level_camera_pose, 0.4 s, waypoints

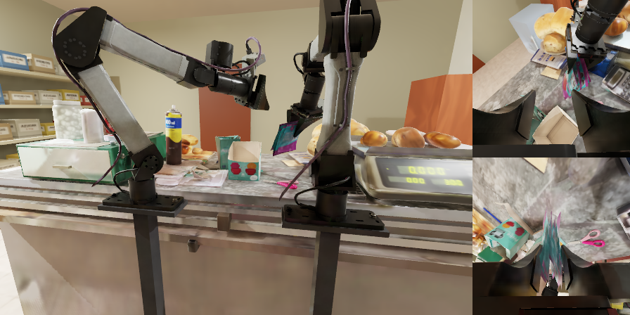R 205 81 778, -9 91 39, 51 38 -77, 31. L 81 -15 748, 80 13 58, 54 26 -80, 60. Camera 243, 0 22 97, 100 0 0
R551520445491591539551538423031 L520496437580513558554526420060

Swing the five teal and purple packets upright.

R549519459514580558578527444000 L492497450574543551553508416060
